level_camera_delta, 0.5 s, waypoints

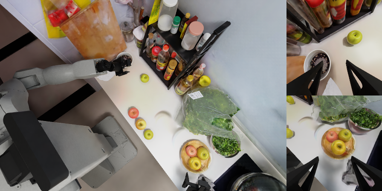R 297 970 -246, 18 70 69, 97 0 -25, 89. L -111 998 440, 58 76 30, 21 22 -95, 63. Camera 1110, 0 97 23, 100 0 0

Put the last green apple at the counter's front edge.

R500500500500500500501 L588510447478516485520
